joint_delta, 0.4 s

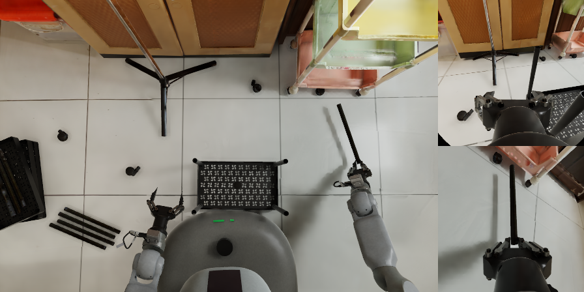R joints -63 38 2 68 27 -19 6, 431 -581 66, 59 -28 -76, 24 -83 49, 17. L joints 111 -74 -31 -122 -10 15 0, 308 221 235, 81 -12 -57, -16 -99 -2, 97. Camera 350 -3 1492, 10 2 -99, 0 -100 -2

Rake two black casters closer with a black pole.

R678574414369402422436483
